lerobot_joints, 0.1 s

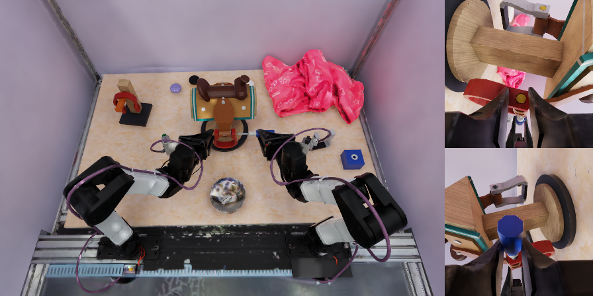R joints 26 79 18 47 13 96, 348 -141 132, 95 21 -25, -25 0 -97, 22. L joints -43 94 30 48 -29 -102, 353 42 125, 94 -23 -24, 26 3 97, 22. Camera -161 -26 951, 49 2 -87, 0 -100 -3
{"right_j1.pos": 25.8, "right_j2.pos": 79.1, "right_j3.pos": 18.1, "right_j4.pos": 47.5, "right_j5.pos": 12.9, "right_j6.pos": 95.8, "right_grip.pos": 24, "left_j1.pos": -43.0, "left_j2.pos": 94.1, "left_j3.pos": 30.4, "left_j4.pos": 48.4, "left_j5.pos": -28.7, "left_j6.pos": -102.3, "left_grip.pos": 24}

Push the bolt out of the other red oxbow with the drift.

{"right_j1.pos": 26.2, "right_j2.pos": 81.4, "right_j3.pos": 19.8, "right_j4.pos": 47.9, "right_j5.pos": 12.7, "right_j6.pos": 94.9, "right_grip.pos": 8, "left_j1.pos": -43.5, "left_j2.pos": 94.2, "left_j3.pos": 30.7, "left_j4.pos": 48.0, "left_j5.pos": -29.1, "left_j6.pos": -102.3, "left_grip.pos": 24}
